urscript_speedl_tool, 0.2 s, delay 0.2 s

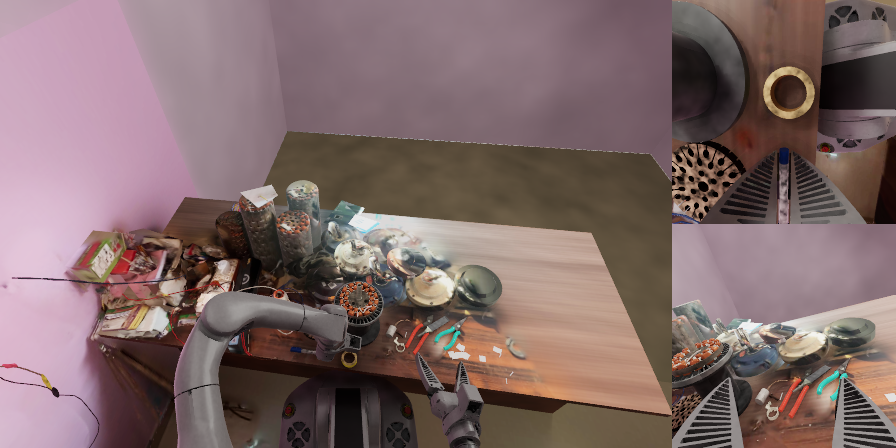R 271 1021 410, 0 35 94, 96 26 -10, 119. L -58 1200 514, -8 98 19, -14 17 -97, 11. Camera 1221, -2 73 68, 100 2 0

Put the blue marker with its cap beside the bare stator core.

speedl(in_tool([-0.007, 0.037, 0.054, 0.32, -0.26, -0.58]), a=5) # right
rq_move(94) # right
speedl(in_tool([0.000, -0.001, 0.001, 0.00, 0.02, 0.00]), a=5) # left
rq_move(170) # left
